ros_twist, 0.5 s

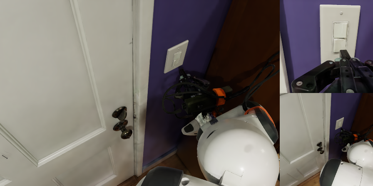R 567 -306 81, 100 5 0, 5 -100 0, 1. Camera 117 4 780, 50 -18 -84, -32 -95 2

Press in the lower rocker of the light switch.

twist: {linear: {x: 0.027, y: 0.007, z: -0.002}, angular: {x: 0.00, y: 0.00, z: 0.02}}
gripper: {position: 0.000}
